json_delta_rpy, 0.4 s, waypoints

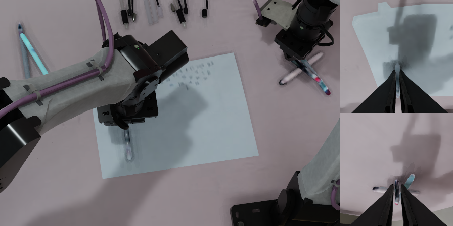R 322 -399 27, -11 -9 -99, 64 -77 0, 14. L 229 -45 20, -1 1 -100, 1 -100 -1, 6. Camera -1 2 851, 26 -15 -95, -14 -98 12

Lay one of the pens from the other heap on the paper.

{"right": {"position": {"x": -5.3, "y": -1.0, "z": -15.8}, "rotation": {"roll": 0.2, "pitch": 0.6, "yaw": 0.0}, "grip": 0.15}, "left": {"position": {"x": 0.1, "y": -1.3, "z": -0.1}, "rotation": {"roll": -0.7, "pitch": -0.2, "yaw": 0.8}, "grip": 0.00}}
